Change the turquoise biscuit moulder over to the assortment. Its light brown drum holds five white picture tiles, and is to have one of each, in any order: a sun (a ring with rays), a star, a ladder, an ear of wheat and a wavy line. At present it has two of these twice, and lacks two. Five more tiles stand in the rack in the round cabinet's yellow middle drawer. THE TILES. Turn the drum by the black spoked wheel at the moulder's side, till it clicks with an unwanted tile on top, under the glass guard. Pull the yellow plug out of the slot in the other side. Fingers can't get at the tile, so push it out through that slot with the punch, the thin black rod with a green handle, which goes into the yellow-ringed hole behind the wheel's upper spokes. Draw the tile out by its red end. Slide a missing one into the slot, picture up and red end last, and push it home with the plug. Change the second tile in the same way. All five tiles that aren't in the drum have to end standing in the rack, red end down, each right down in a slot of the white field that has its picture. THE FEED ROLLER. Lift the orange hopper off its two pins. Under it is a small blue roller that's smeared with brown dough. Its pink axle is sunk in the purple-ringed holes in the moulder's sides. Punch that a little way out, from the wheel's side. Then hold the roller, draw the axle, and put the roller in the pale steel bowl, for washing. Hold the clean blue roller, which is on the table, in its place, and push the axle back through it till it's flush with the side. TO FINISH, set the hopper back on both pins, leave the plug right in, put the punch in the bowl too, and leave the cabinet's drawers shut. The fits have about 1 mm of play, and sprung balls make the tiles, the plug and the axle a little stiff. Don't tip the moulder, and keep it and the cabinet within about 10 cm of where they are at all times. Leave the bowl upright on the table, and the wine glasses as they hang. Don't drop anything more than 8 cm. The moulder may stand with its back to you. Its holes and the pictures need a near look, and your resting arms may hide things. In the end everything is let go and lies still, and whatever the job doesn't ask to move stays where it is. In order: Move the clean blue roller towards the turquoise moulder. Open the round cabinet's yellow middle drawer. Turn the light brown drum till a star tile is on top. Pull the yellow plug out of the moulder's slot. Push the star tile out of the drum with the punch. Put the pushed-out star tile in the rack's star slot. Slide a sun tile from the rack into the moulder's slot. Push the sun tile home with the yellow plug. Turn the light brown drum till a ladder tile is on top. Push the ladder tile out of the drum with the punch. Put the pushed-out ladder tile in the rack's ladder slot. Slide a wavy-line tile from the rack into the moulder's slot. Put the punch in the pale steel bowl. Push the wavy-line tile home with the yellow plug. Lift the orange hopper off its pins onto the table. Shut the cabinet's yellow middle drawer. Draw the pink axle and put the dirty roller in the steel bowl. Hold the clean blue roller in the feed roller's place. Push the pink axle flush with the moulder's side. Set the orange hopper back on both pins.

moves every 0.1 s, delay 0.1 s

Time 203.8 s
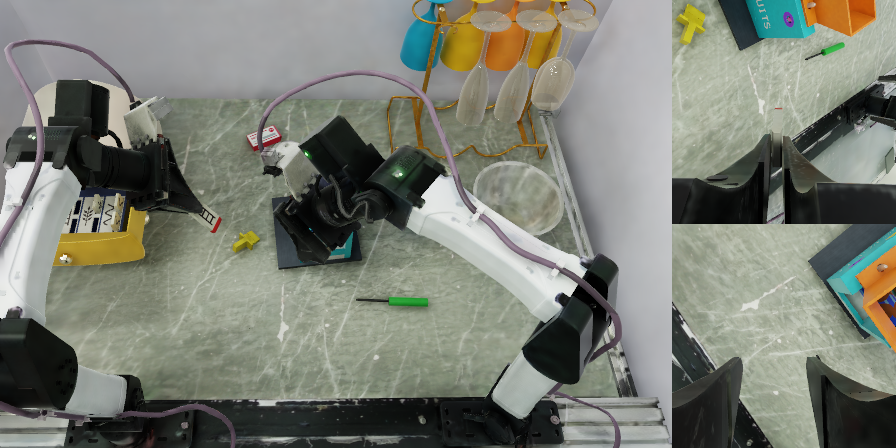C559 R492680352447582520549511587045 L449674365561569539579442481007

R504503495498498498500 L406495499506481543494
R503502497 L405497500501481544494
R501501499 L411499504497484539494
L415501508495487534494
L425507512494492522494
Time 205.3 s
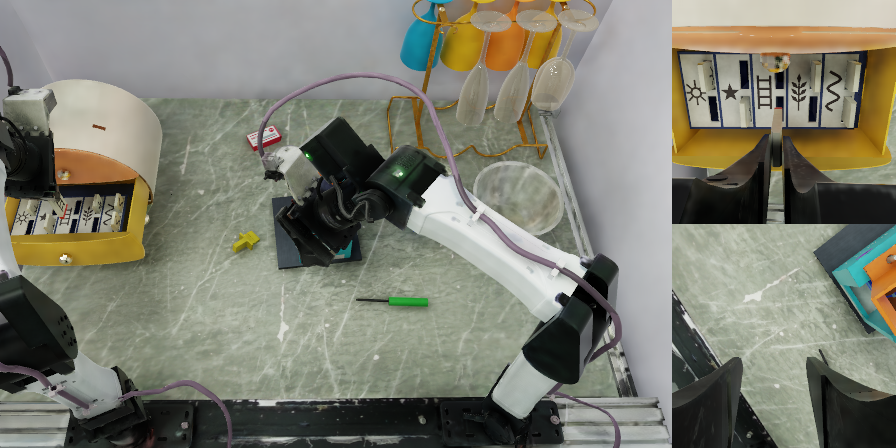C559 R493681350448584517547512587045 L391683375498586551600500504007

L500509499503500500494
L499502501503500500494
L500502500
L501503498
L501503497
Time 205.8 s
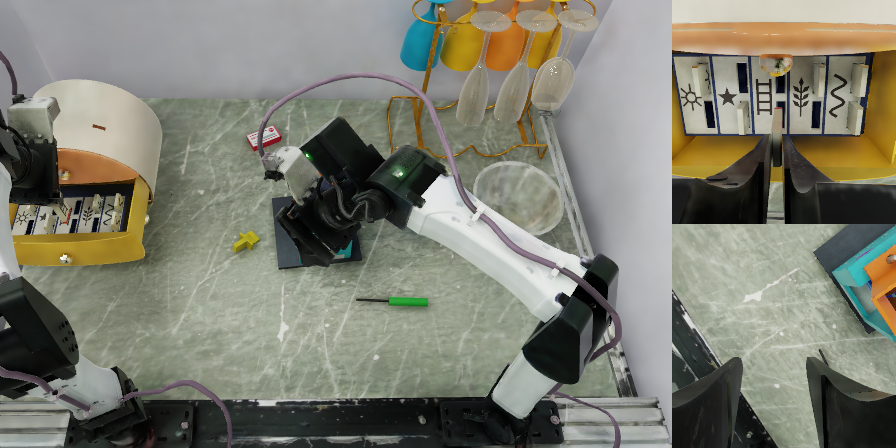C559 R493681350448584517547512587045 L391686375497585552600500504007

L501503497
L500503498
L500502499
L500502500
hold
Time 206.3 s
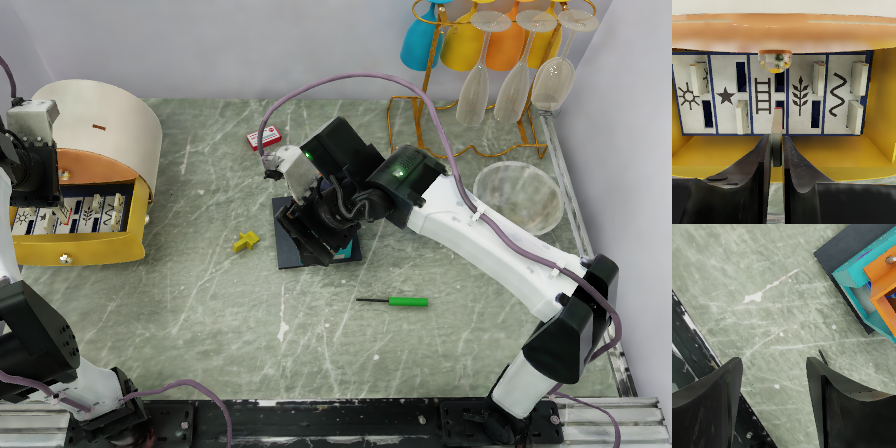C559 R493681350448583517547512587045 L391686374498585553600500505007

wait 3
L500504500
L500507501
L500510500
L500511499
L500507500
L499502500
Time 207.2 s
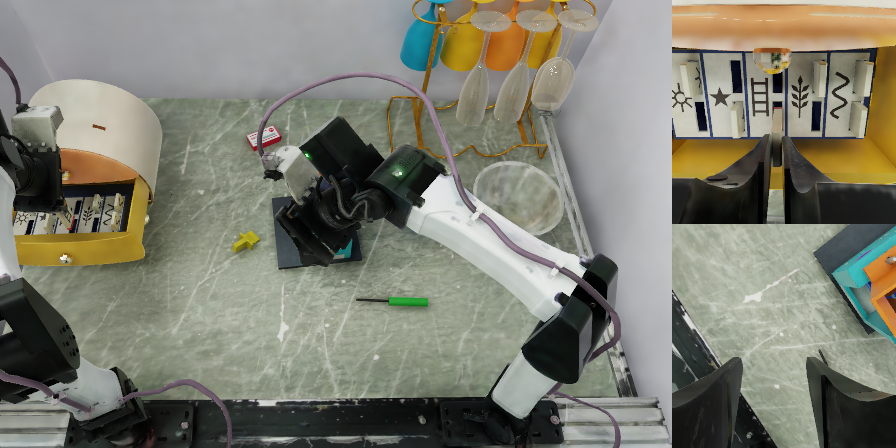C559 R493681350448583517547512587045 L391690374499585552600499504007

L498498501
L499498501
hold
hold
hold
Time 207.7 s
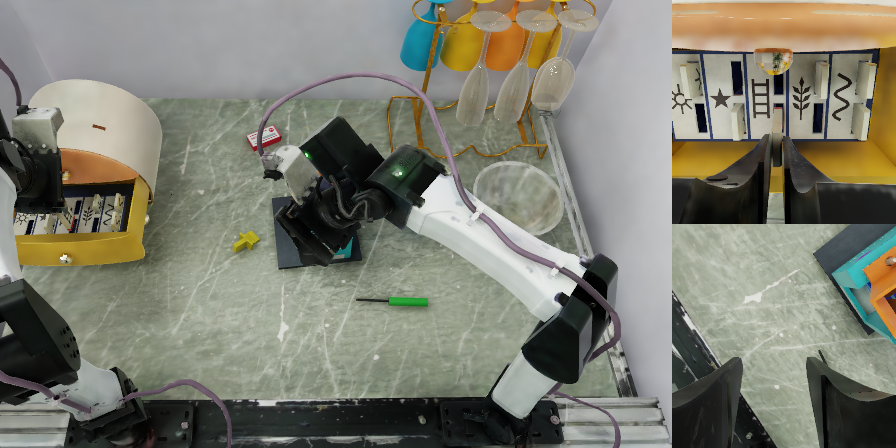C559 R493681350447583517547512587045 L391690374498585553600499504007

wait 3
L500501500
L500502500
L500503500
L500504500
L499503501
L499503501
L499504502
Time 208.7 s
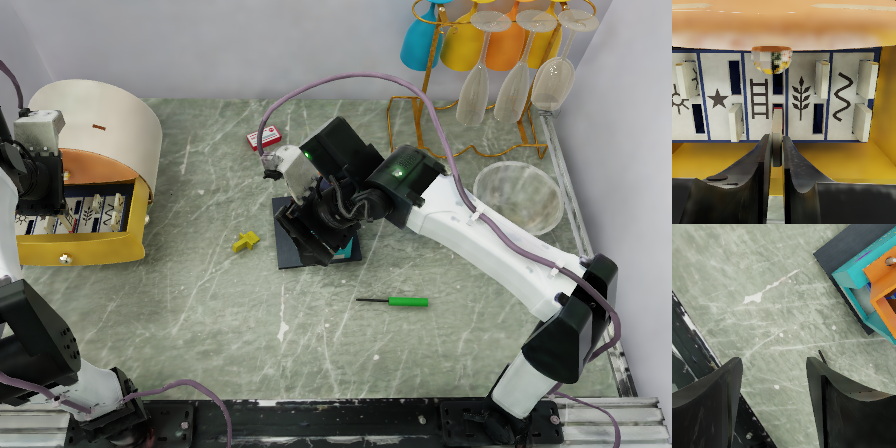C559 R493681350447583517547512587045 L391691374498585553600499504007

L499506502
L499508501
L499508502501500500494
L499507501
L499507502
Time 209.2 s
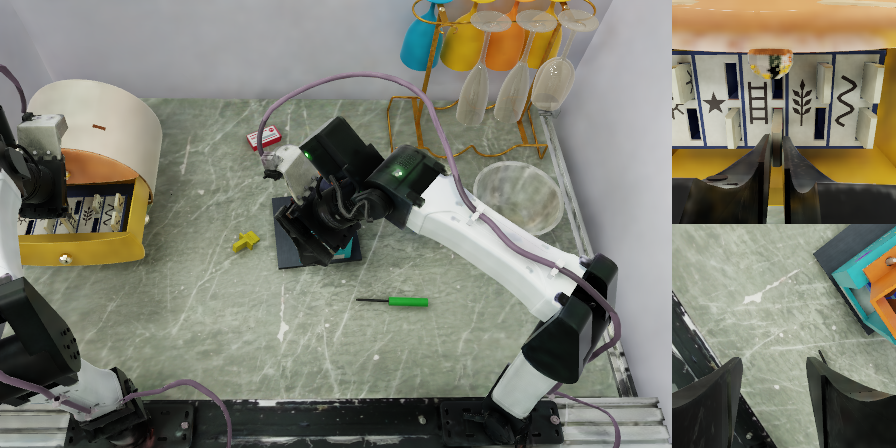C559 R493681350447583517547512587045 L391694374498585553600499504007

L499507502
L499506502
L499507501
L499507501
L500507500
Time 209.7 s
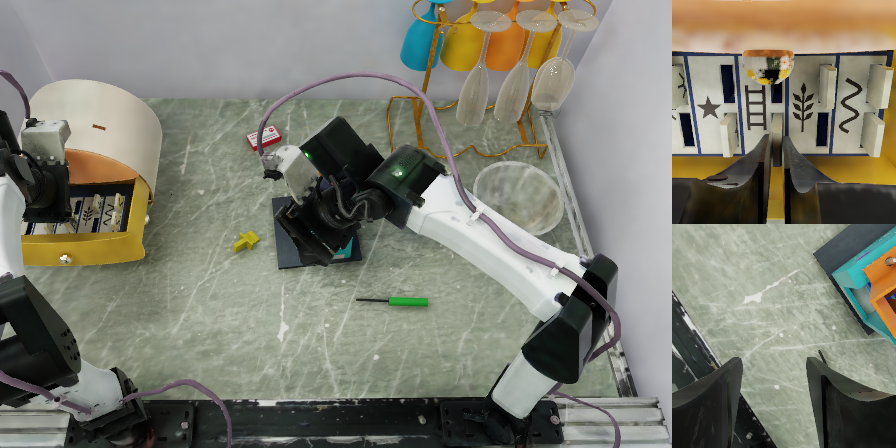C559 R493681350447583517547512587045 L391698374498585553600499504007

L499504500
hold
hold
hold
L500500500500500500514
L500500500500500500514
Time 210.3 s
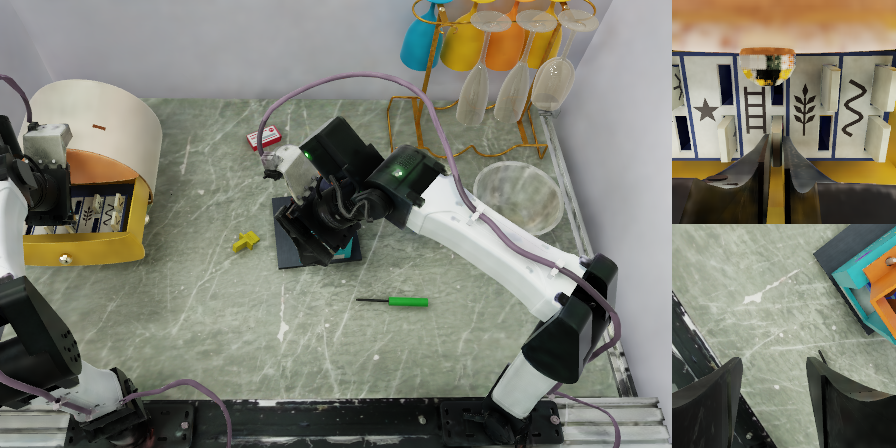C559 R493681350447583517547512587045 L391699374498585553600499504007

L500500500500500500512
hold
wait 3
L501494499
L501489497498500499500
L503481498
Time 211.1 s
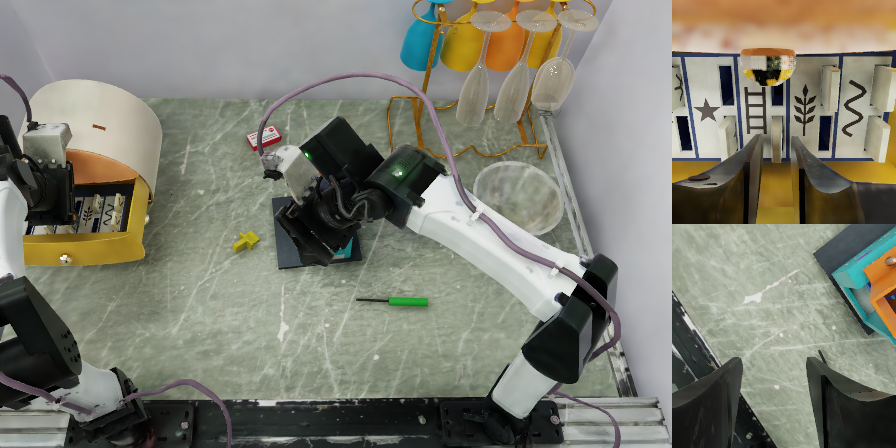C559 R493681350447583517547512587045 L391699374498585553600499504019

L505473499499499500500
L513473503501498500500
L522478503500496500500
L537487503499496499505
L546490504500496500505
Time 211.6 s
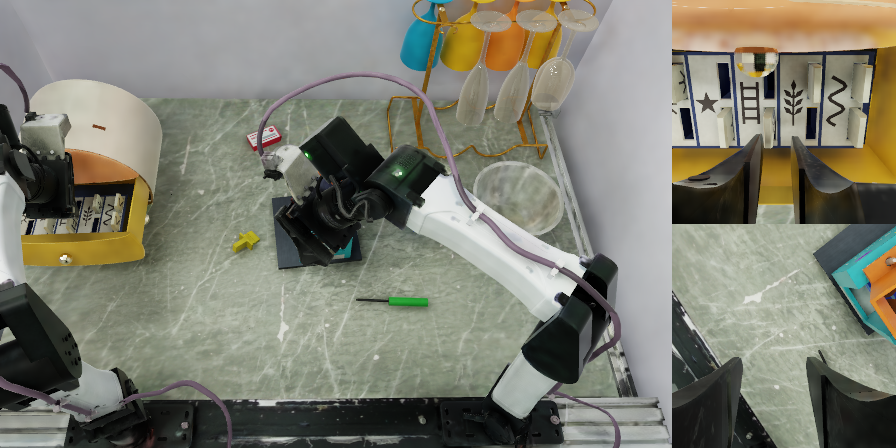C559 R493681350447583517547512587045 L395693374499584554600499504019

L541495503500497501500
L533501500500497501500
L517506498498496501500
L505506500498495501500
L499502502499495501500
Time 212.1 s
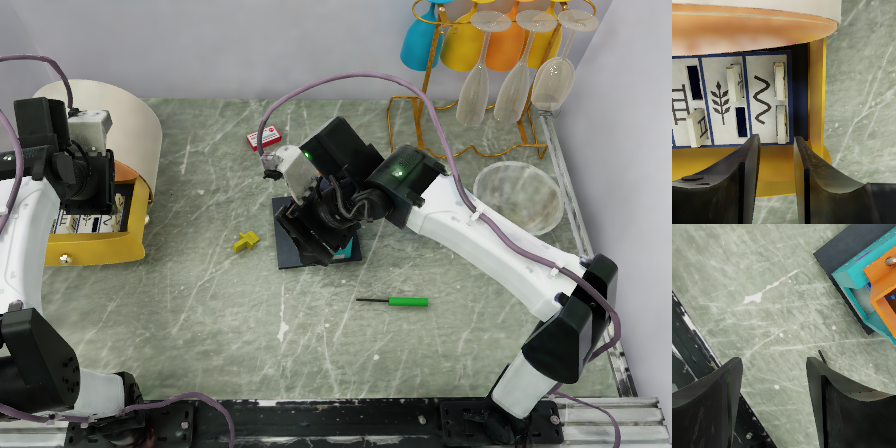C559 R493681350447583517547512587045 L409692375501584554600499501023

L499502502499496501500
L499502502499497501500
L499502502499497501500
L500502502
L500501502
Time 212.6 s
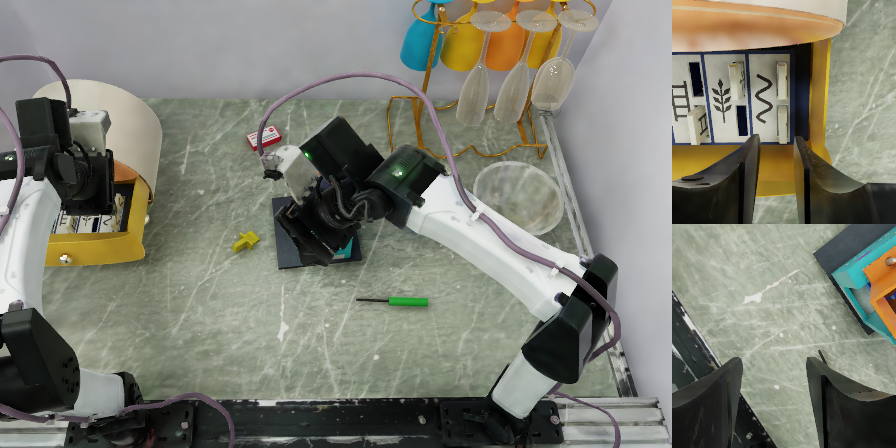C559 R493681350447583517547512587045 L409692375499584554600499504023

L500502502
L500501502
hold
hold
L500498501
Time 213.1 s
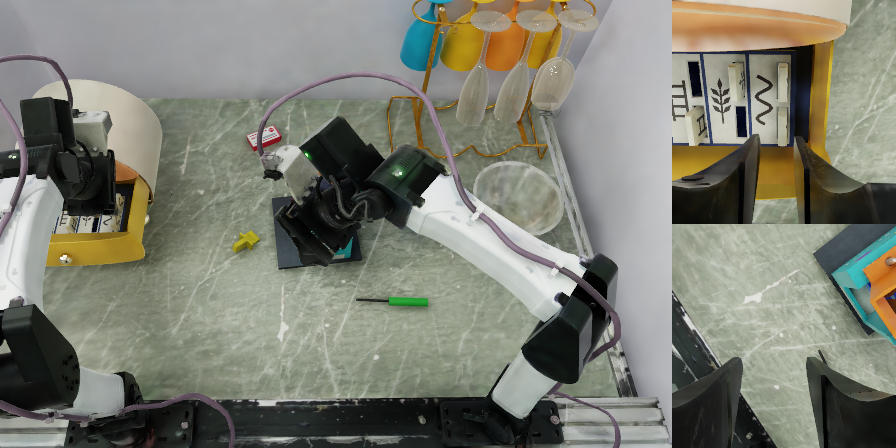C559 R493681350447583517547512587045 L409693375497585553600500506023

L500497501
L500498501
L500498501
L500498501
L500498501
L500498501
L500498501
L500498501
L500498501
L500498501
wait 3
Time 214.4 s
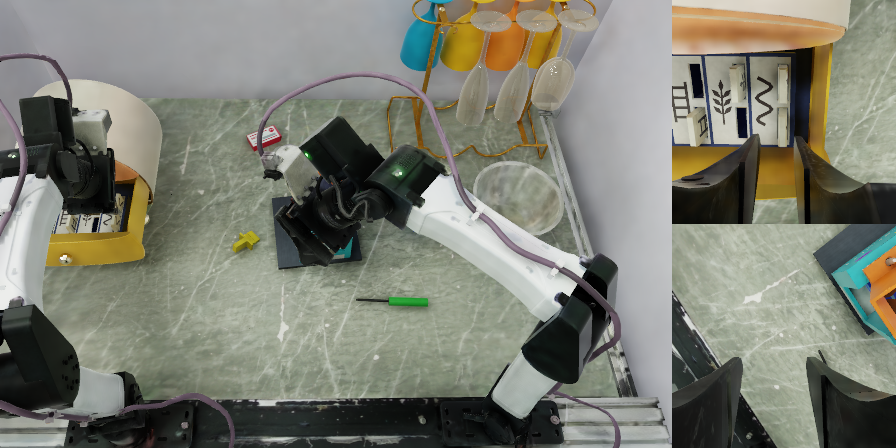C559 R493681350447583517547512587045 L409692375497585553600500506023

hold
L502505501
L503509502501501500500
L503514502
L503519501
L503524496
L503525494
L503520494
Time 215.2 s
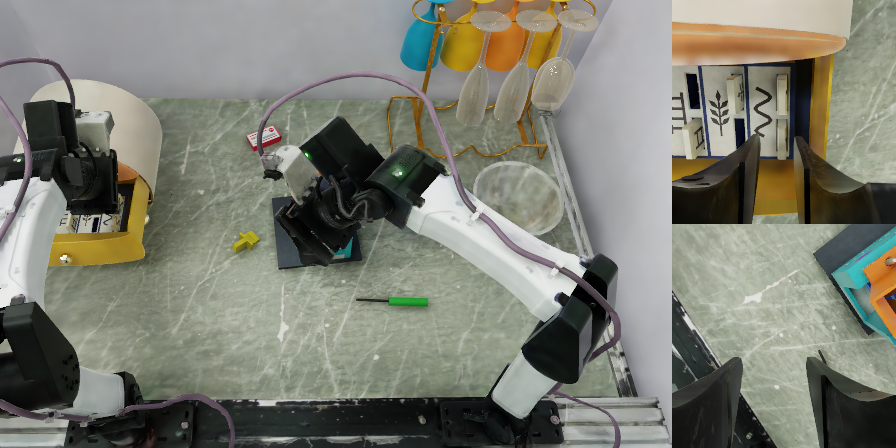C559 R493681350447583517547512587045 L409695377497584555600500505023

L503513495
L503507496
L503506495
L503507494
L503507494
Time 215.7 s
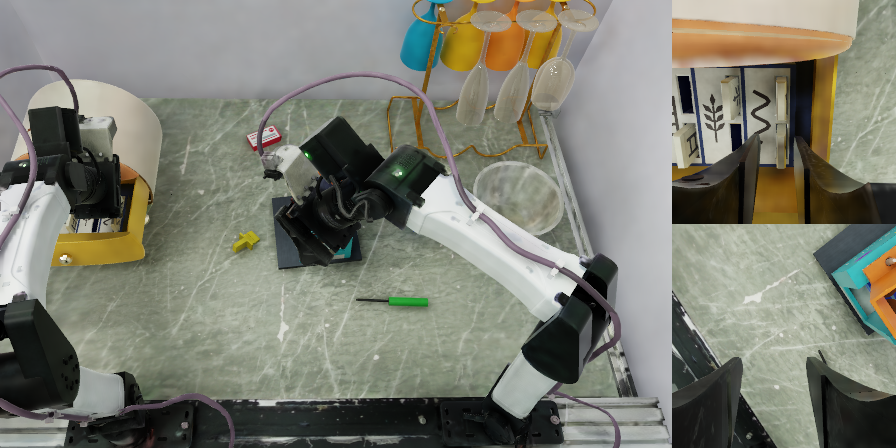C559 R493681350447583517547512587045 L409698377497584555600500505023

L503506494
L502503496
L501500498
hold
hold
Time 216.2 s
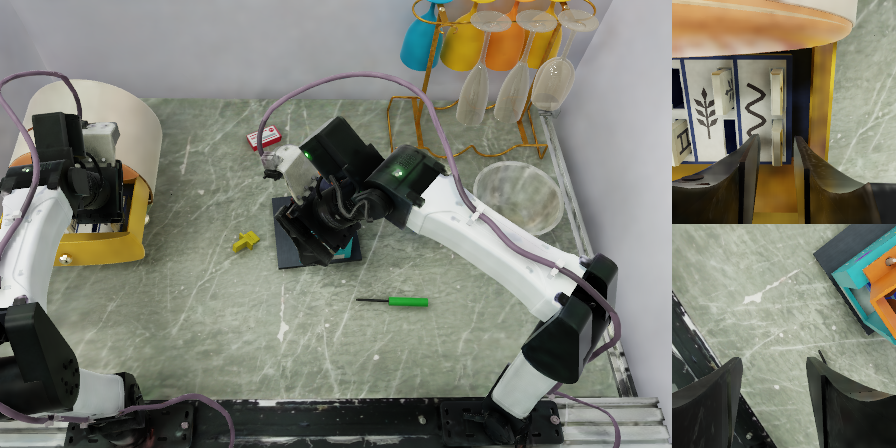C559 R493681350447583517547512587045 L410699375498584554600500505023

hold
hold
L500501500499500499476
L500501500499500499476
L500501500499500499485
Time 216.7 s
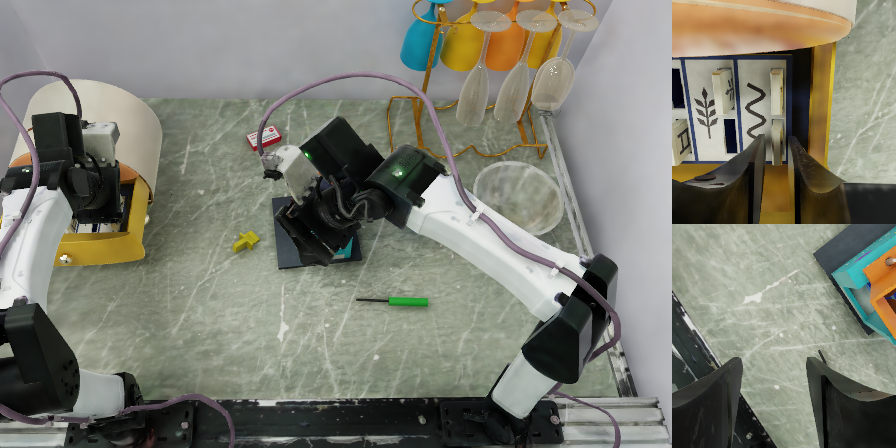C559 R493681350447583517547512587045 L410699375498584554600500505011

L499501500499500500494
L499501500499500500494
L499501500499500500494
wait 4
L500494498
L500488497498500499494
L500482496
L500475497
L500473496499499500494
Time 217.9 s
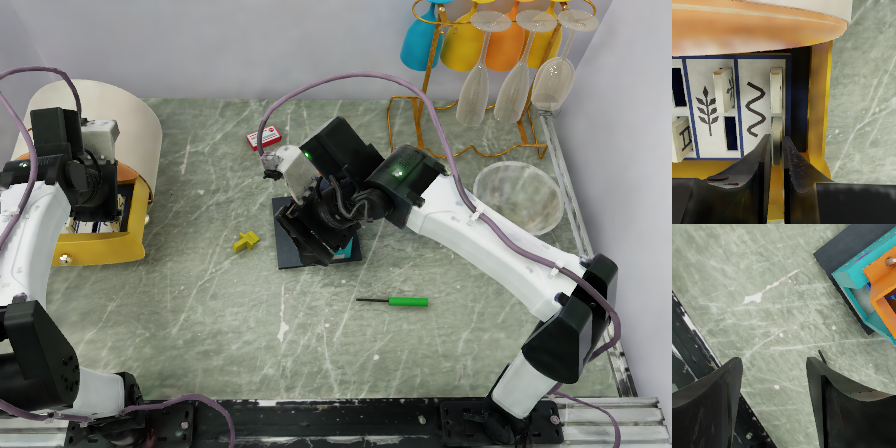C559 R493681350447583517547512587045 L410697375499585553600499504006

L500473495
L501469494498499500494
L502464493498500499494
L512459493499502495494
L523458493501504490494
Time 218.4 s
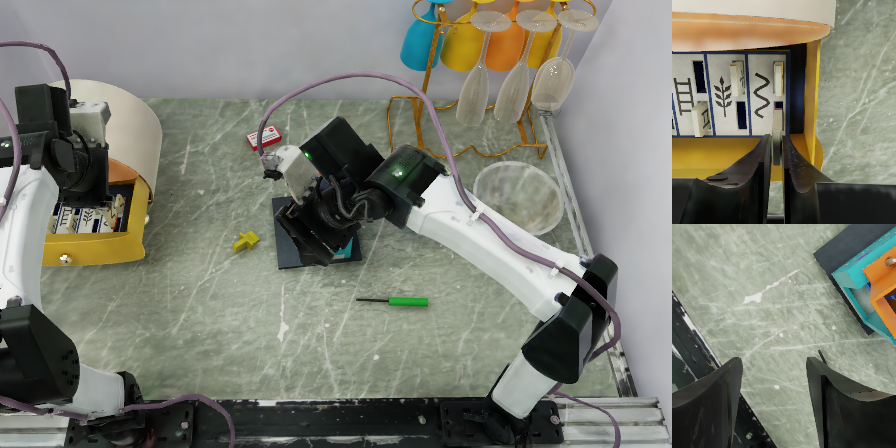C559 R493681350447583517547512587045 L410686375499585552600498504006

L543467487501509481494
L559476483500513472494
L574485477497517463494
L583486473495520457494
L587488471492521455494
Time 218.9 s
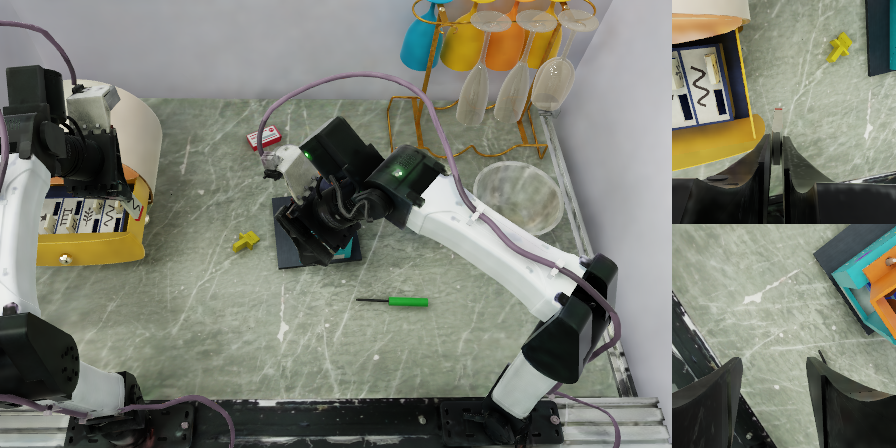C559 R493681350447583517547512587045 L424677372526582550596474492006

L588492468487522454494
R505490496499500500505 L585497468482521457494
R509481493499501499505 L581500470478521460494
R495481493500501500500 L573505478479516468494
R481486494 L566506483481511476494
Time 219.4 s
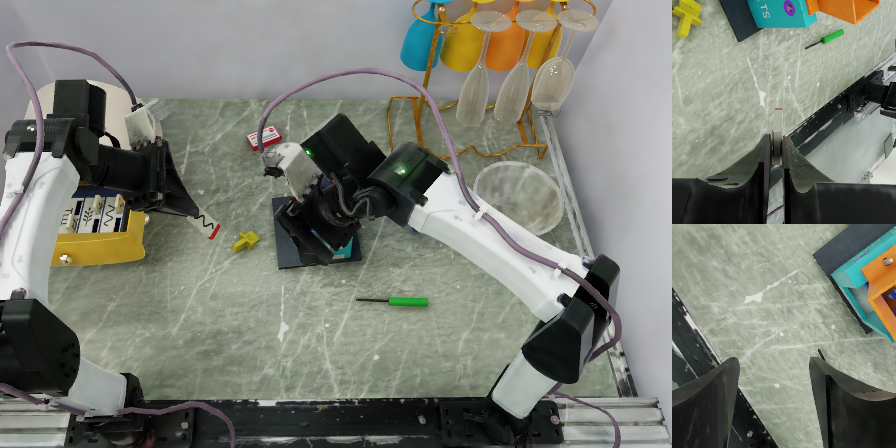C559 R493678350447583518547511588050 L453677364571566525570432479006

R474502496 L560502486489505484494
R471517495497500497500 L556498488495501489494
R482519495496500497500 L548498486498501493494
R491511498 L539496483500501495494
R495502499 L523492489502500497494
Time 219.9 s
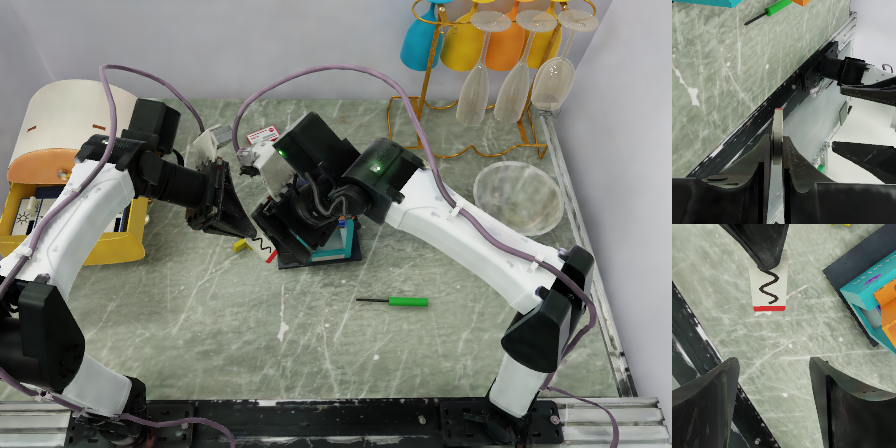C559 R485678349447583517547511588050 L474682358582557508558420483006

R497500499 L511494494
R497500498 L503495499501497499494
R498500498 L501497499
R498500498 L500497497
R498501498 L500498497
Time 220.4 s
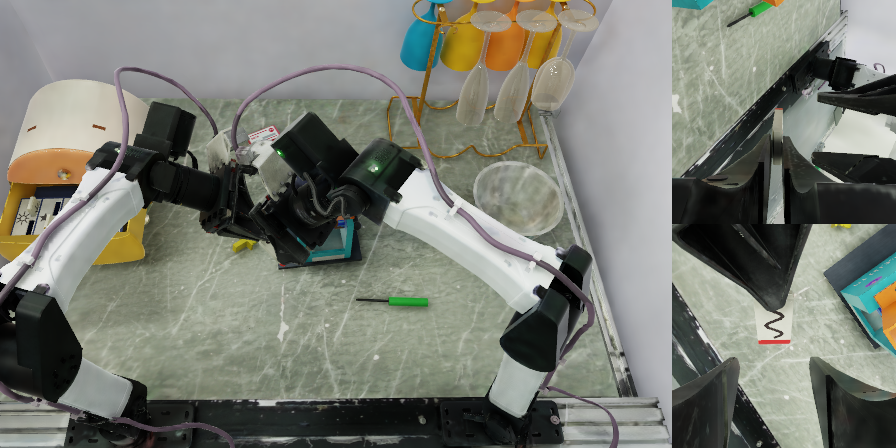C559 R485678350447583517547512587050 L479681356583556508556419483006

R499501498 L500498497
R500501498 L500498498
hold
R501502499
R501502499
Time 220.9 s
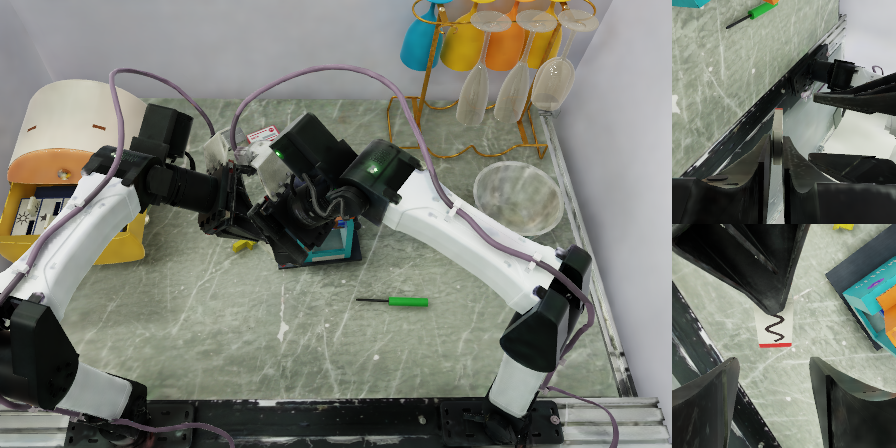C559 R484678349446583517547512587050 L478680356583555510556419483006

hold
R501502500
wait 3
R494504502500499501500
R487508505499499502500
R484512506498498502500
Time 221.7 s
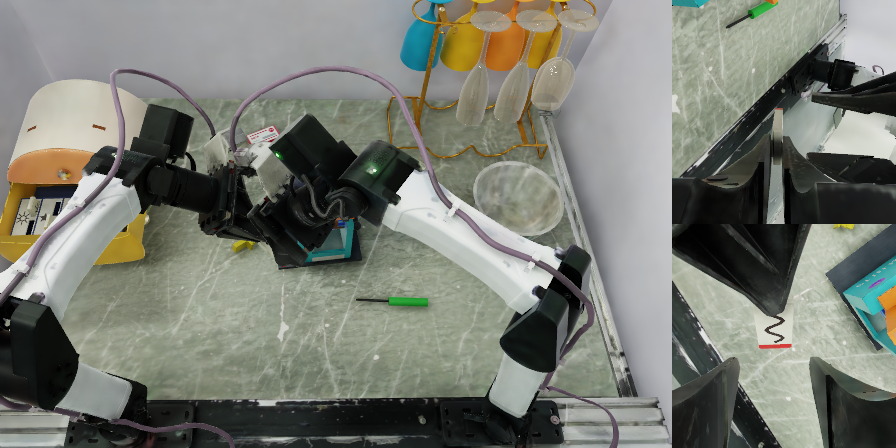C559 R484678349446583517547512587050 L478680355583555510556419483006

R483516507498498502500
R485519505497499500500
R488519502
R491513500
R494509499
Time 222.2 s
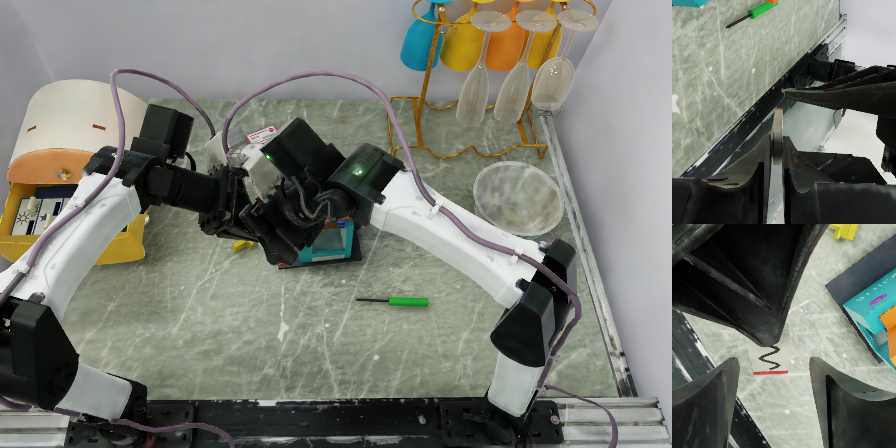C559 R480683352446582517547513587050 L478680355583555510556419483006

R494505498
R495505498
R495506498
R496506498
R496505498
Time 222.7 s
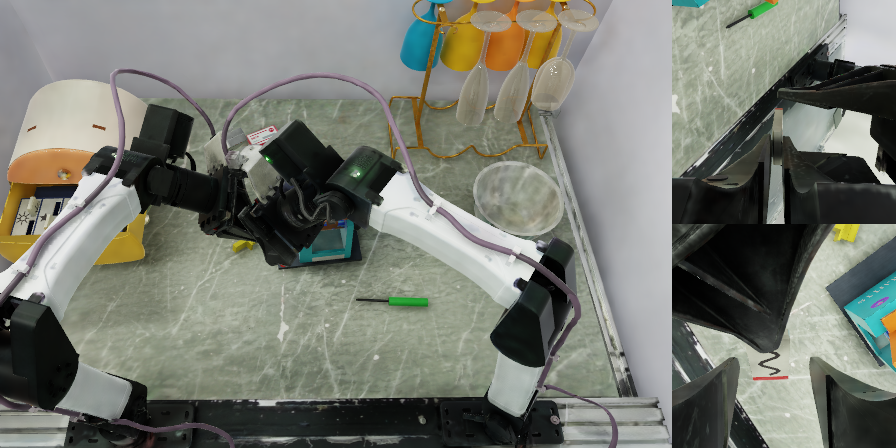C559 R480683352446582517547513587050 L478680355583555510556419483006

R497504498
R498502498
hold
hold
hold
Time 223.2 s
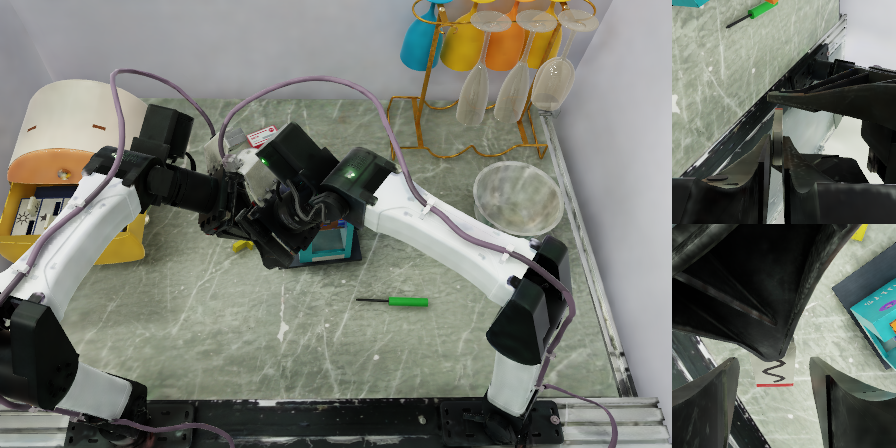C559 R479685351446583515546515587050 L478680355583555510556419483006

hold
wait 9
R501499501501500500460
R501499501501500500460
R501499501501500500461
R501499501501500500474
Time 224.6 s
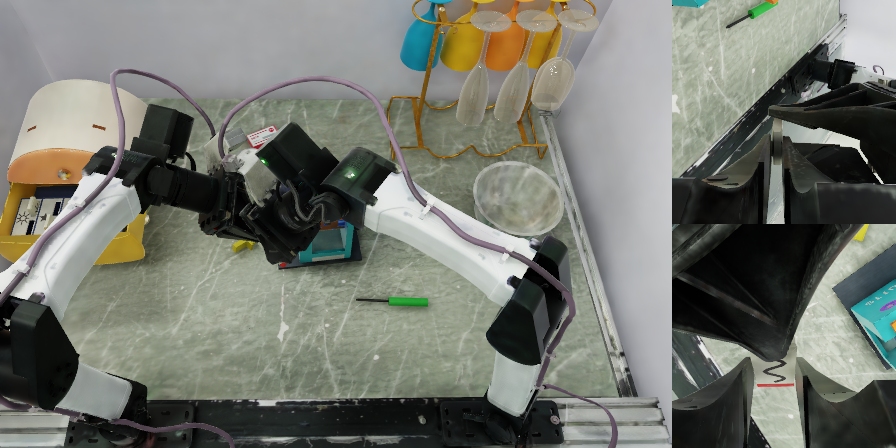C559 R479685351446583515546515587027 L478680355583555510556419483006

R501499501500500500474
R501499501500500500474
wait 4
L500500500500500500514
L500500500500500500514
L500500500500500500513
hold
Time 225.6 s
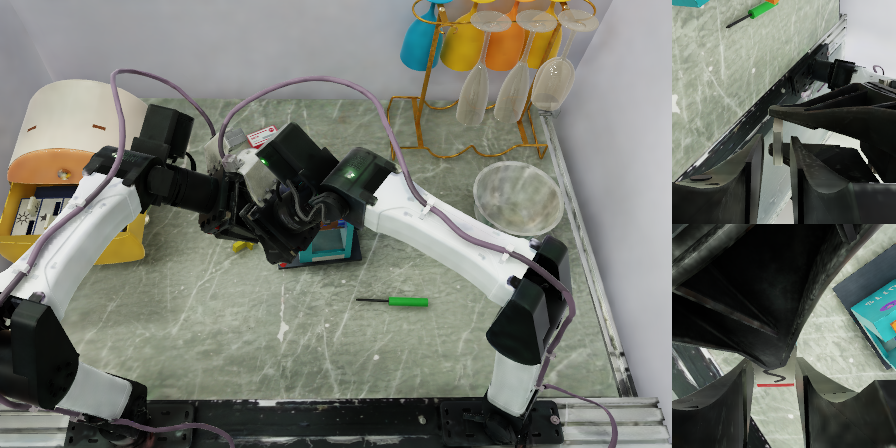C559 R479685351446583515546515587028 L478680356583555510556419483018

hold
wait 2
L494495500500501500500
L488491501499502501500
R501500497491510501490 L480489505500503500500
R503501495482520501490 L475484511503503499500
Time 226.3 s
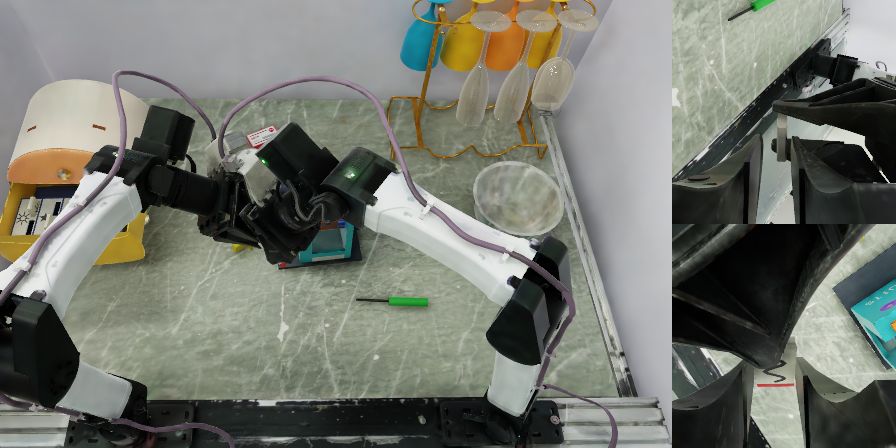C559 R479685351446583515546515587028 L477681355582557507557420485019

R505502496469537502490 L469491511506503498500
R509505498458549501490 L465501507507504499500
R510509502453557500490 L457512502507505499500
R510513503450559499490 L450519502508506500500
R509513501450560498490 L449523502512508506500
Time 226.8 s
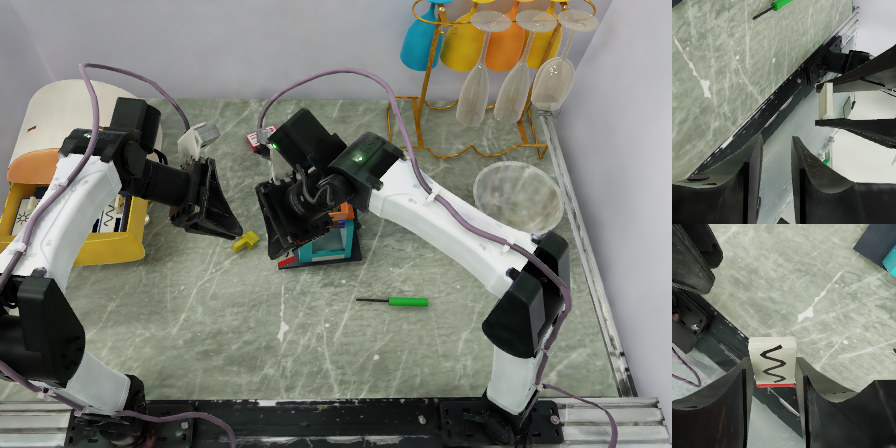C559 R482684352449585510577541550028 L465682359581558508558421481019

R508511500451560498490 L453526500516511512500
R508509501452561497490 L473519496519513516500
R508510501452562496490 L487514496520513519500
R511514500453561494490 L500508495526514524500
R513519499453559492490 L509500497535516527500
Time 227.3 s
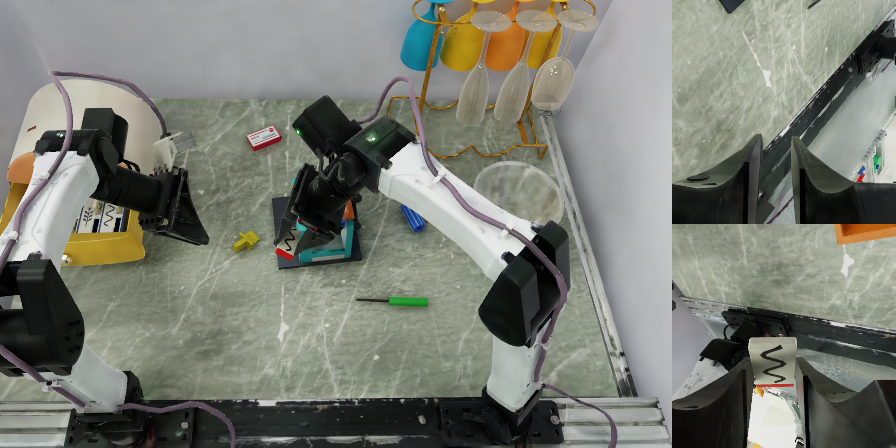C559 R485685355452587500582546467028 L452691359574566510565433464019

R514520496460548492490 L517493498541518529525
R512516495468537493490 L519489503543517529525
R510512494477526494490 L521488506543516527518
R509509493483518495490 L522489508543514525500
R508508493488511496490 L522490506538511520500
